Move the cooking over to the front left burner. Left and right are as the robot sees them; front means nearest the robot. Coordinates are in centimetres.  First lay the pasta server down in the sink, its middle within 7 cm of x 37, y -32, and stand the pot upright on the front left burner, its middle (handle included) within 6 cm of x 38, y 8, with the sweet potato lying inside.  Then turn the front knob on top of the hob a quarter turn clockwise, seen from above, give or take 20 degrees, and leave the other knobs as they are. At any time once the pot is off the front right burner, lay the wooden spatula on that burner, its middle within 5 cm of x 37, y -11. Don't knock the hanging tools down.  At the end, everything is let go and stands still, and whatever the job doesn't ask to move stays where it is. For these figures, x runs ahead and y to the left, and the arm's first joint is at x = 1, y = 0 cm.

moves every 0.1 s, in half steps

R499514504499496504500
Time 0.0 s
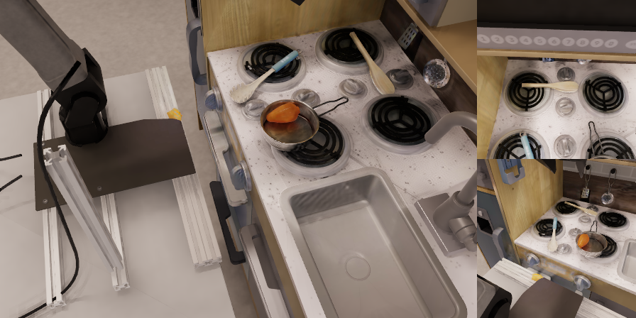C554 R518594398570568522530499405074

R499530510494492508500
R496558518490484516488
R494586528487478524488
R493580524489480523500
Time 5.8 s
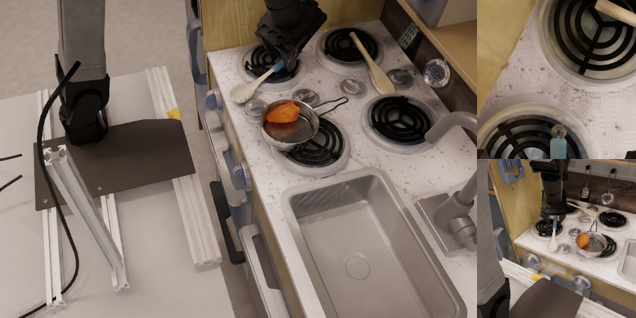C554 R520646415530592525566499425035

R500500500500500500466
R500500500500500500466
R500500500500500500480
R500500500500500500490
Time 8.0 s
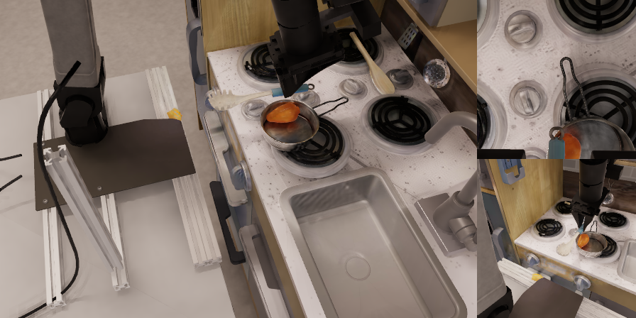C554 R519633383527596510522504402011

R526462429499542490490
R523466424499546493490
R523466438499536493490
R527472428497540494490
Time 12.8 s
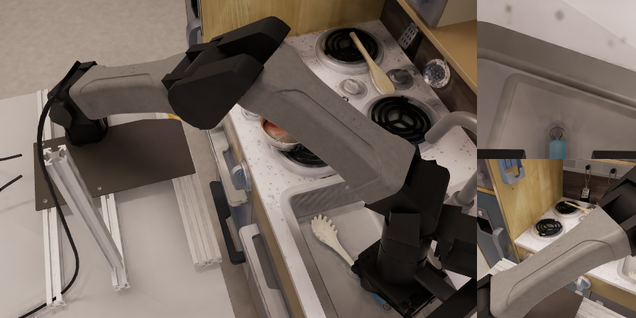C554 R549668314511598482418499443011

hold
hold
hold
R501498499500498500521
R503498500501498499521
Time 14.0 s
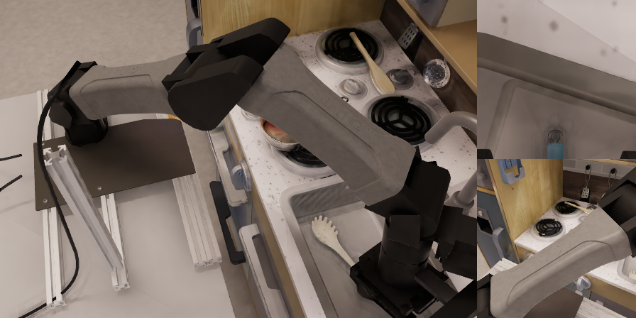C554 R549668313511598481418498443032

R491458508
R484428515501486499500
R484398521500472494500
R483380525499460487500
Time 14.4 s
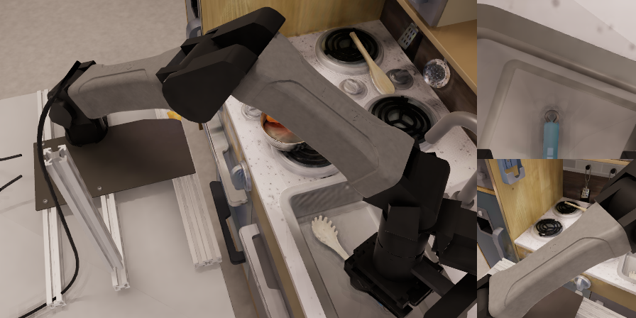C554 R545663315510598484422498438032

R486374528499452484500
R481386532500448486500
R477400537500444489500
R467416547501444490500
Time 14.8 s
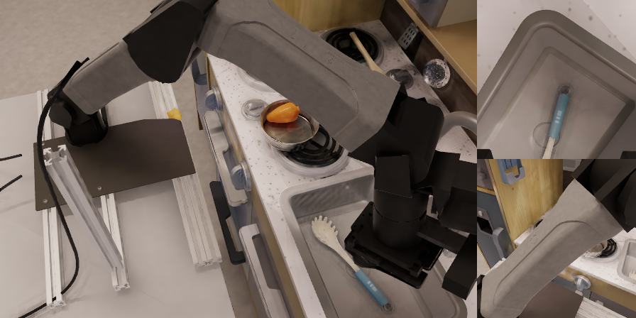C554 R543647318520597488438503421032

R463422556503442492500
R463432568501442490500
R463438576500440489500
R457448585500442489500
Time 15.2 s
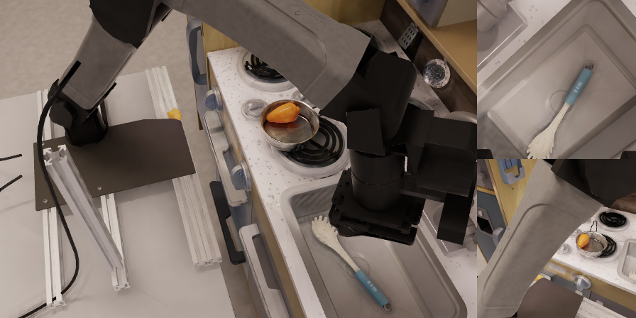C554 R536639327525597496462506408032

R456456586501442487500
R469466565501458490500
R467470563501458490500
R461472569500456489500
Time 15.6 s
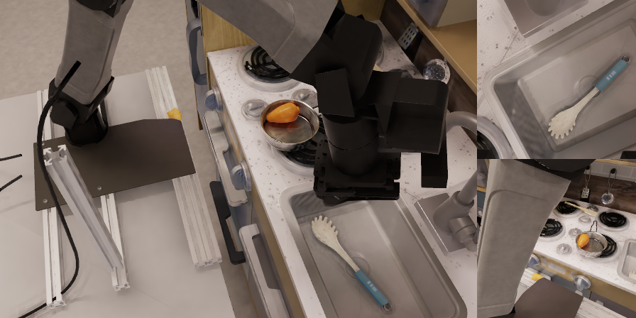C554 R530636337529596503483508402032

R464474561500464492500
R467470566500460489500
R466472565500460489500
R464478561500464492500
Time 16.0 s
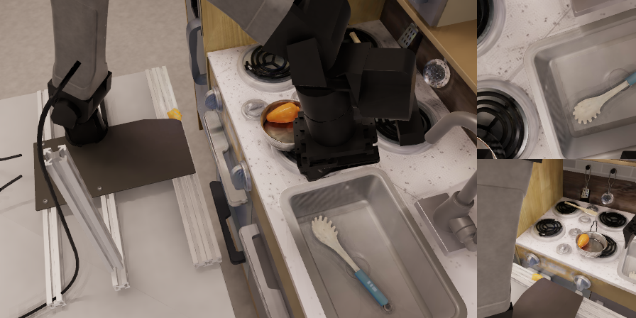C554 R525634346530595510502509400032

R470478555500468492496
R473480547500472492500
R473482544499474493500
R477482539499476493500
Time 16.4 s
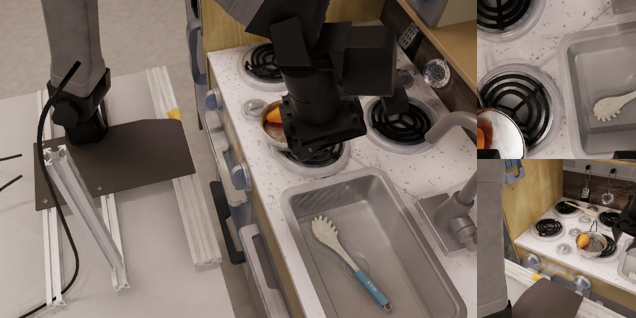C554 R522632353531594514515510402027

R480484534499480493500
R483486525500486494500
R483488523500488494500
R481488524500488494500
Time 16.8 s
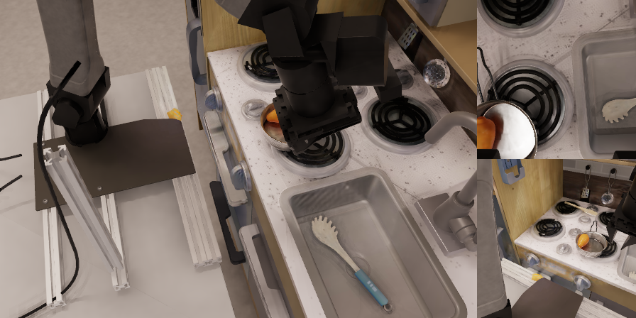C554 R520632355531594516521510403027

R481488527500486494500
R483486528500486494500
R484488524499488496500
R486488520499492496500
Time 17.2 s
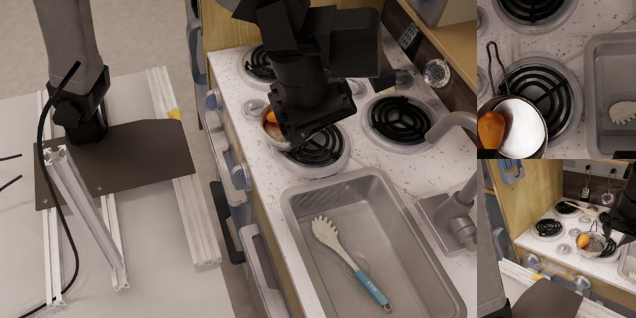C554 R519631357532593518526509404027

R487490515500494497500
R487492513
R489492511
R489492511
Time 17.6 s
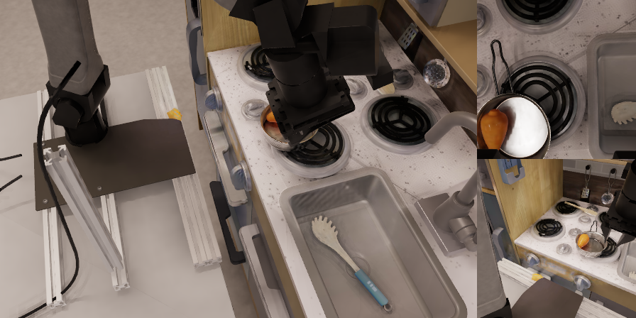C554 R518631358532593518527509404027

R493492510
R496496507
R496500504
R496502501
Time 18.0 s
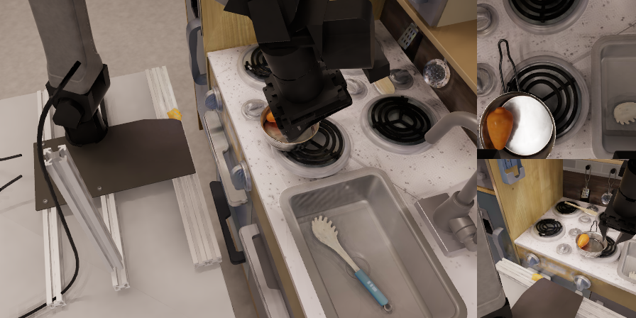C554 R518630359533593518528509404027

hold
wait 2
R507516504
R514534511
R520548514
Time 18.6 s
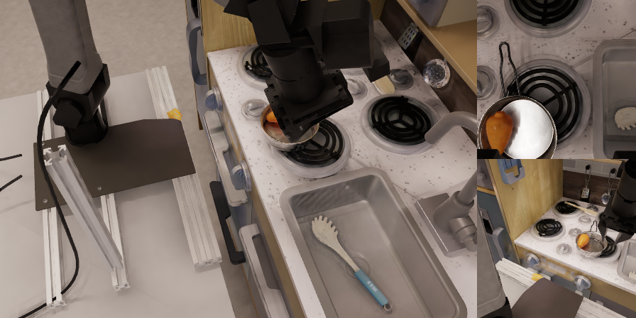C554 R519631360534592518529508405027

R515556513
R510558510501504510500
R506554506501506510500
R507546504501506507500
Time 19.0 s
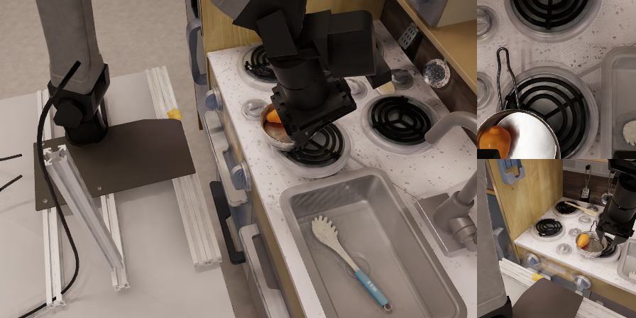C554 R522637362535592519531508405027

R503536500501506507500
R501534499500506508500
R503534500500506508500
R504538501499506507500
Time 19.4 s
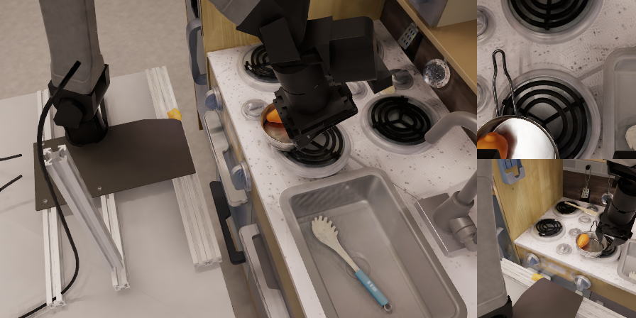C554 R523639363535592519531508405027

R504538501499506507500
R501538499500506508500
R500534497500506508500
R499528496499506507500
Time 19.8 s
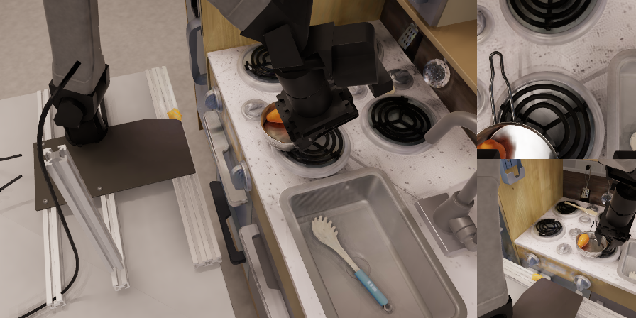C554 R523642364534592520531509405027

R497524494499506507500
R497522494499506507500
R497522494499506507500
R499522496499506507500
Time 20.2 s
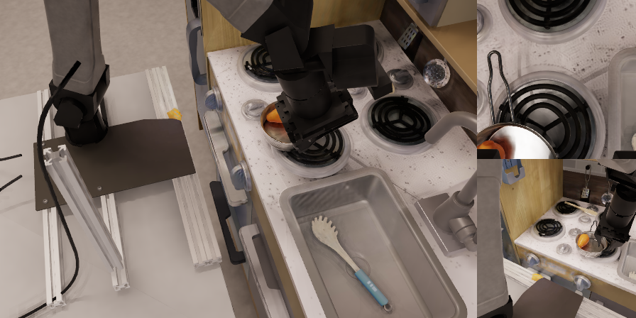C554 R523643364534592520530510405027

R499518496499504504500
R499510496
R500504497
hold
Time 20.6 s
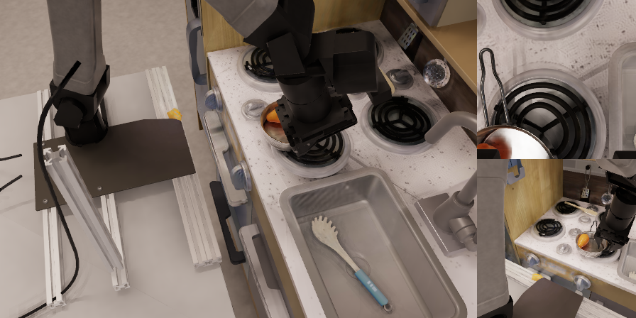C554 R523644364533593519529510405027

hold
hold
hold
hold
R500500500500500500473
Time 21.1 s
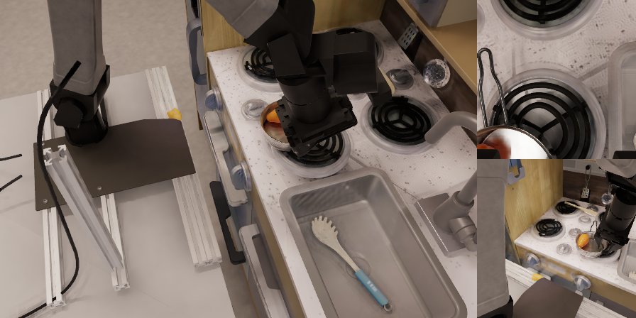C554 R523645363533593519529510405020

R500500500500500500473
R500500500500500500487
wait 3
R500478500
R500458500
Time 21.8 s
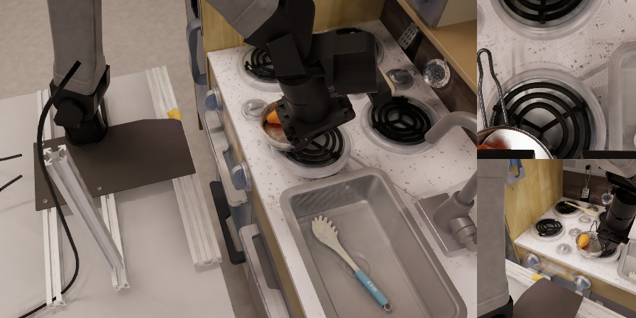C554 R523645363532593519529510405005

R503424511
R517392520499498493496
R529398547499496484496
R532416569499494479496
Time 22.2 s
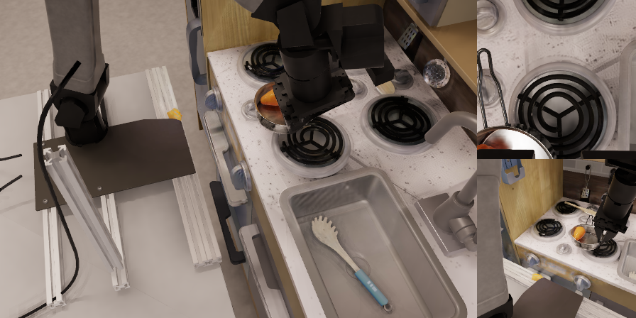C554 R521636368526595519530511405005

R519442579500494486496
R512458581500496489496
R511462579500498489496
R511464579500500489496
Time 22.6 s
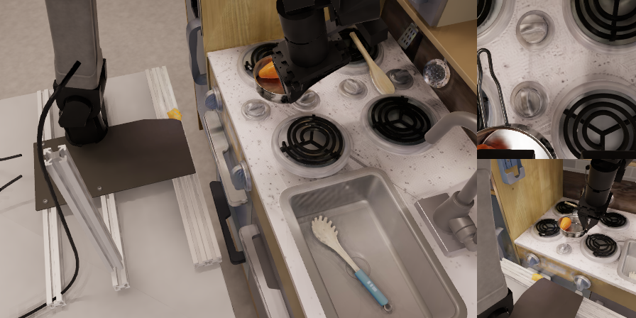C554 R521635382526594520536510407005

R509464583503500489496
R509466583503500489496
R511468582503500489496
R512476584503500489496
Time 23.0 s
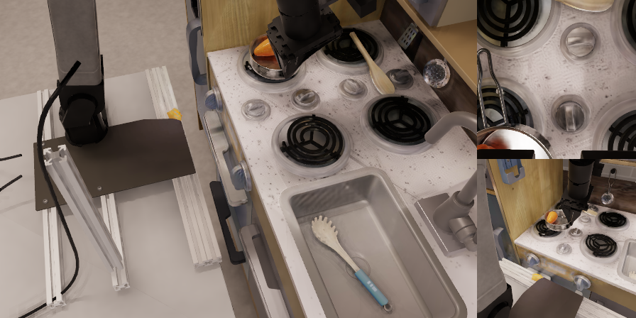C554 R520634397526594522540510409005

R514484582504500490496
R515490572503500492496
R515510550503502494496
R517518528503504494496
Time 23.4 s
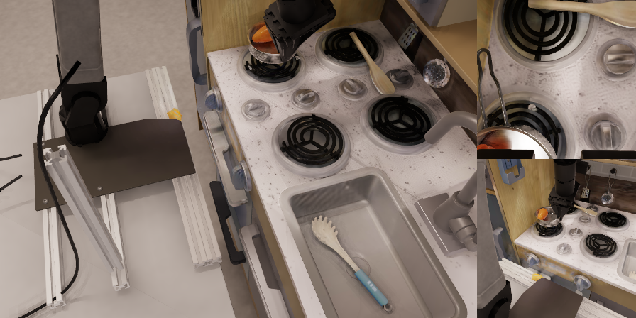C554 R520636407528593523543509410005

R514522514501504496496
R501526507
R494526506
R493520504
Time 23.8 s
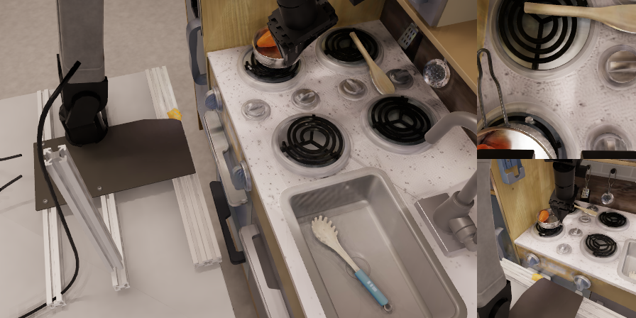C554 R522640408530593523542509410005

R497516503
R497516503
R497518503
R494518503
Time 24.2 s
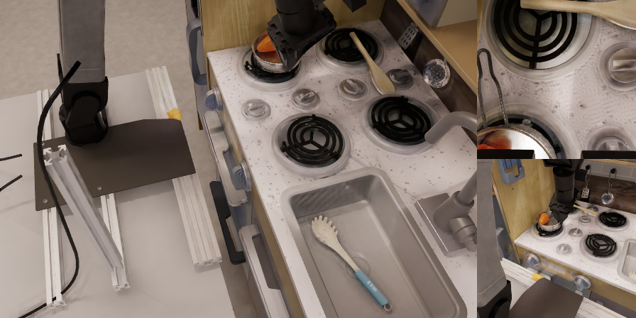C554 R522643408530593523542509410005

R497512503
R497506503
R497502503
R499500504
R497500503
R497500503
R497500503
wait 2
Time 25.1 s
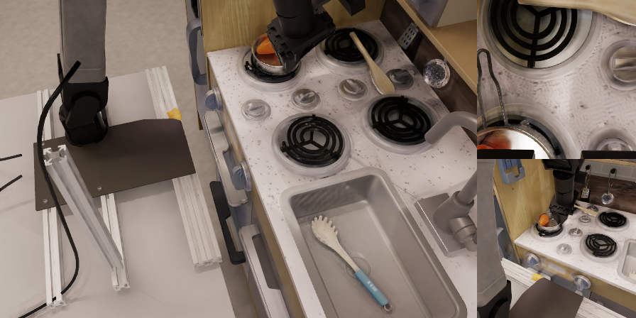C554 R522645409530593523542509409005

hold
R499500501501500501527
R499500501501500501527
R499500501500500500523
hold
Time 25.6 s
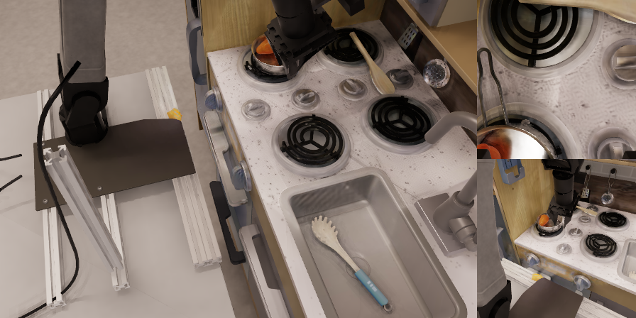C554 R521645409529593522541509409033

hold
R503498497
R503498497
R503498500
R506476500504500493500
R510454501506500486500
R516412504510500473500
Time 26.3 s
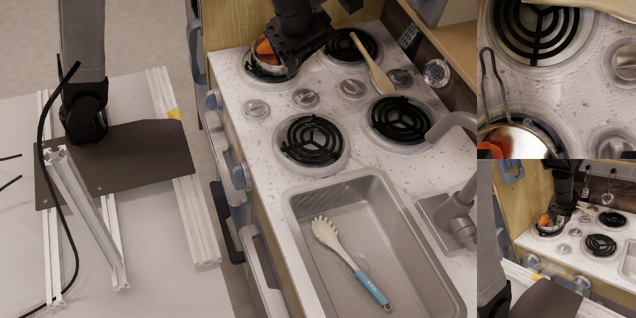C554 R521643409531592523542509410032

R523376506513500462500
R527392502520490461500
R525426497521478465500
R514474492521466476500
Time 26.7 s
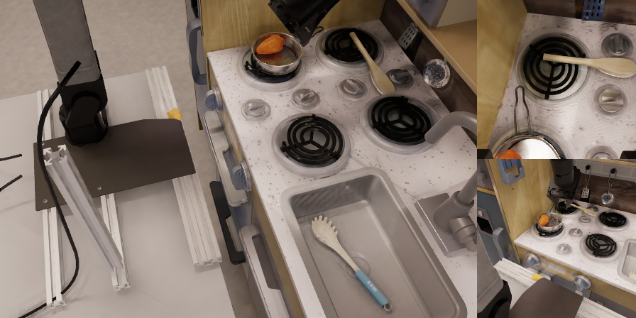C554 R526628410548581534548509412032

R507500484520458480500
R507500490521454479500
R507492496523450477500
R510488499526448475500
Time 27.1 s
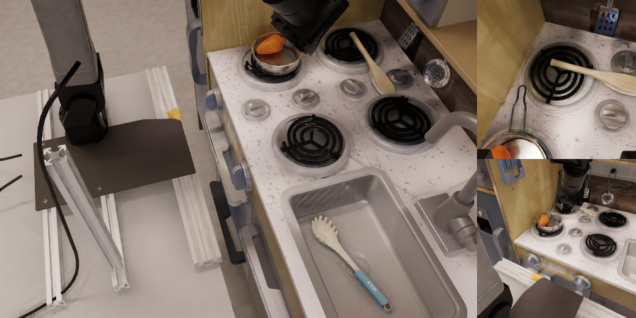C554 R529629407548572551563512424032

R510492499526448475500
R510500499524446476500
R506508500524446476500
R508508500526448475500
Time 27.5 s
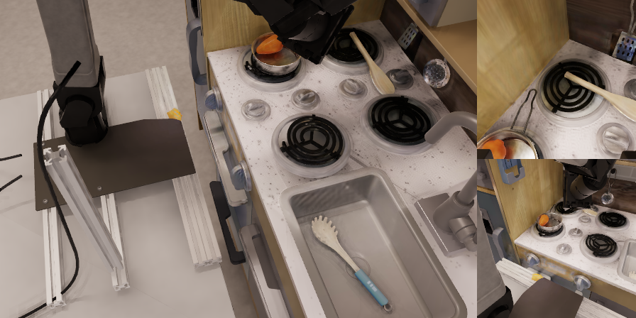C554 R531630406541560569580512441032

R513500499526448472500
R514496497527448470500
R523488497527448468500
R540482503528450461500
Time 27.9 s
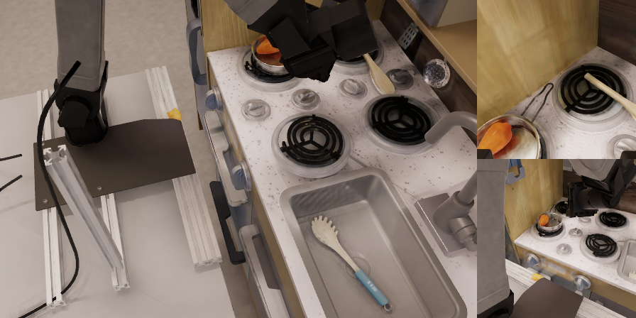C554 R531634405526548583592515463032

R549482507530452456500
R556494520526460458500
R559500526523468461500
R555502527517476469500
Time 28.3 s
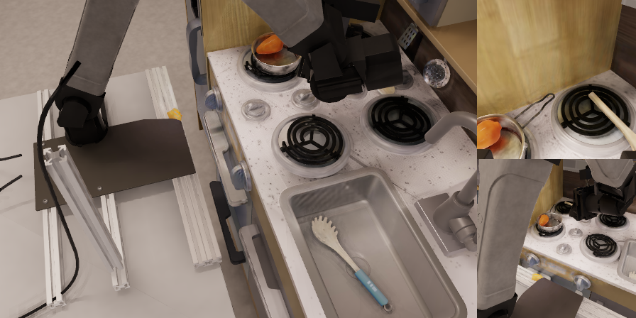C554 R537637407515536592598506481032

R547500524514482475500
R538498521510486479500
R530496521509488483500
R528496520507490487500
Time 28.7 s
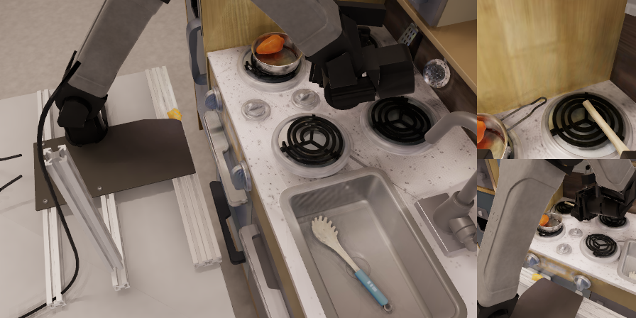C554 R541640409512531594599500487032

R525496517506492489500
R524498516506494492500
R524498516506494492500
R525498514506494492500
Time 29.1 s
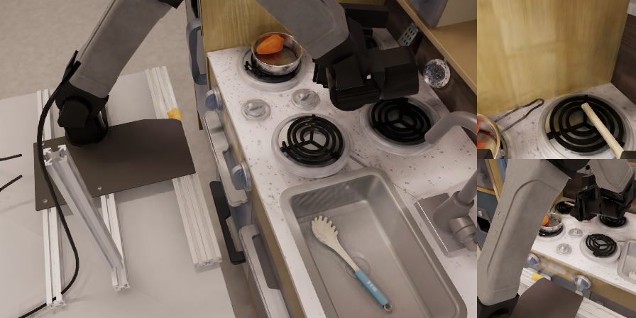C554 R543641411510529595599500490032

R524494513504496490500
R520492509504496490500
R516490507503496492500
R513490507503498494500
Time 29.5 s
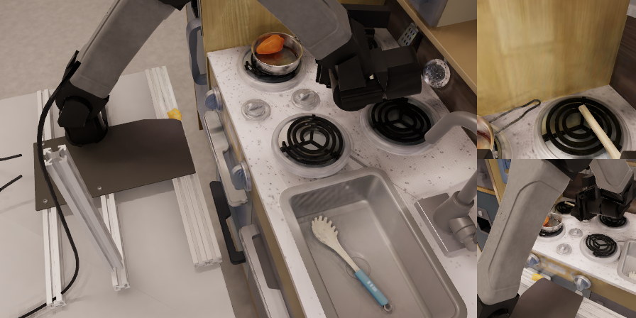C554 R544641412510529595600498490032

R514490506503498494500
R511492506503498494500
R510492504
R506496503
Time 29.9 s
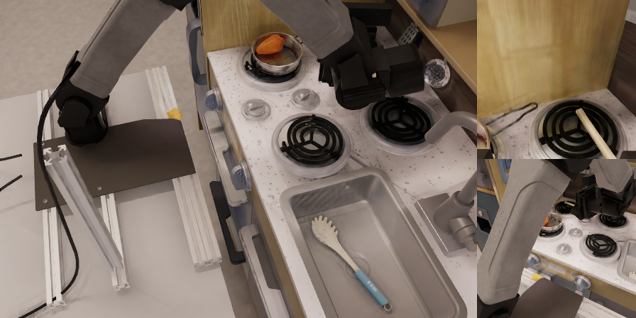C554 R545641412510528596600496491032

R504498501
hold
hold
hold
hold
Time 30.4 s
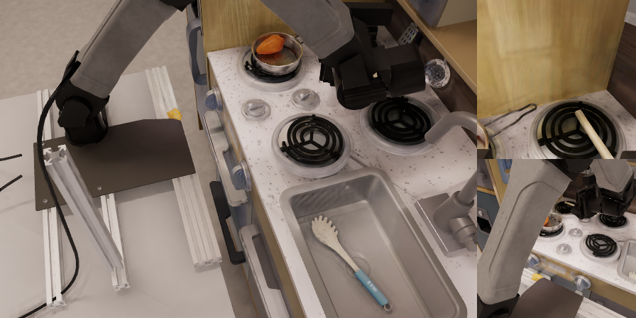C554 R545640413510527596600496491032

R508500517501498499540
R517500534503494497540
R527500558506492497529
R529500572506492500508
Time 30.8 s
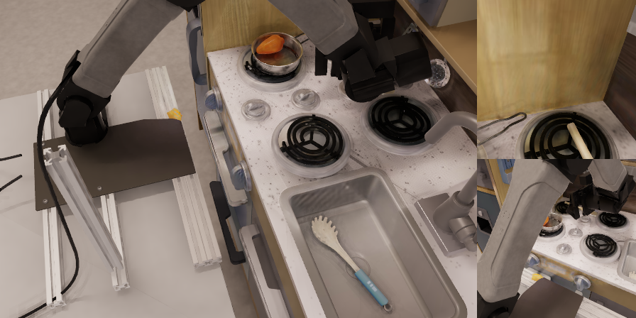C554 R549640417508526596599490495075

R515500550504496507500
R513502544503496511500
R518504538503498508500
R524504538504498504500
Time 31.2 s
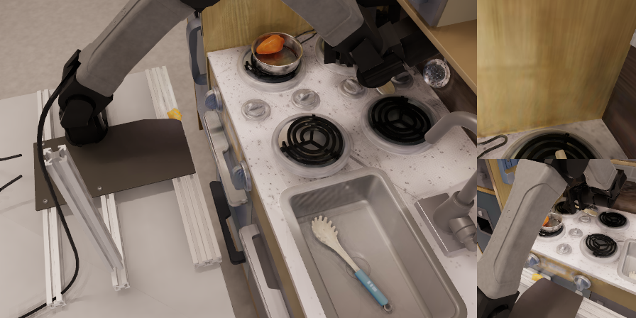C554 R553640427504523597599487499075

R520510528503498508500
R520514514501500510500
R523516503500502508500
R517514500500502508500
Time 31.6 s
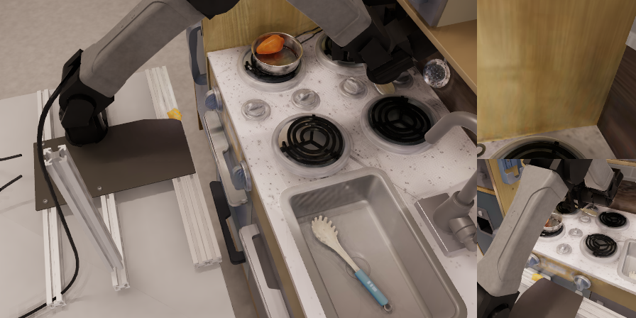C554 R558642431503522598599487500075

R514512497500502508500
R511512497500502506500
R513512496
R513512496500502506500
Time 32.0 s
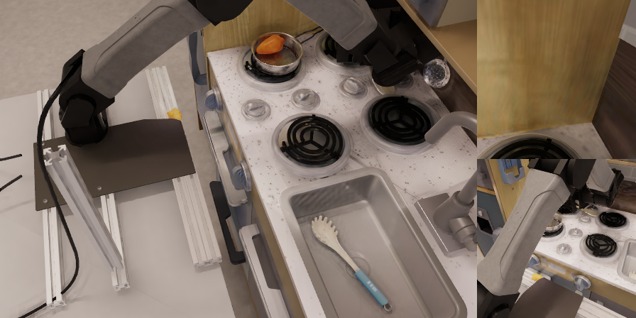C554 R560644432502522598599488500075

R511510494500502506500
R506508494500502506500
R503508494500502506500
R501506493499502507500
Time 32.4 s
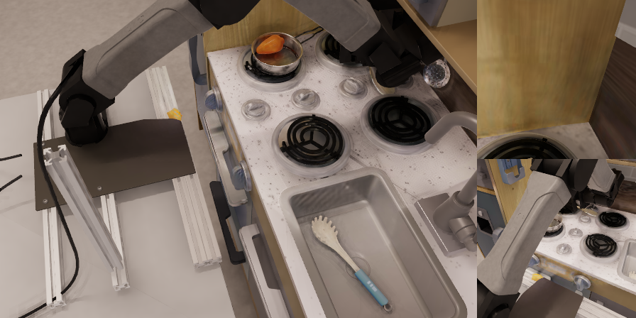C554 R561644432502521598599488501075

R500506492499502507500
R501506493
R501506493
R501506493
R501506493
R501504496
R500506497
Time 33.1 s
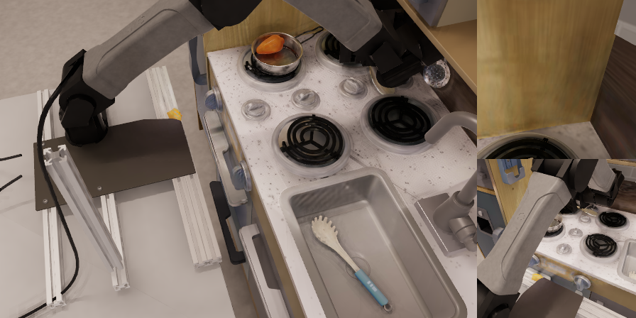C554 R561644432501522598599490501075

R500504497
R500504497
R499504499
R499504499
